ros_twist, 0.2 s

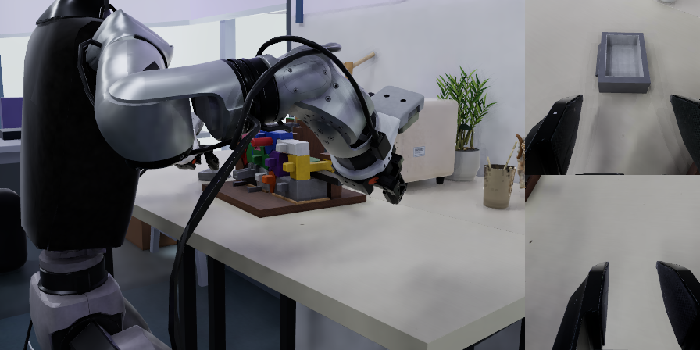R 235 -301 98, 74 34 -59, 26 -94 -22, 34. L 298 274 40, 69 53 -49, 61 -79 2, 64. Camera -232 -733 236, 55 81 -19, 83 -56 0

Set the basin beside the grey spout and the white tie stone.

right_twist: {linear: {x: 0.000, y: 0.000, z: 0.000}, angular: {x: 0.00, y: 0.00, z: 0.00}}
right_gripper: {position: 0.034}
left_twist: {linear: {x: 0.000, y: -0.002, z: -0.001}, angular: {x: 0.00, y: 0.00, z: 0.00}}
left_gripper: {position: 0.064}
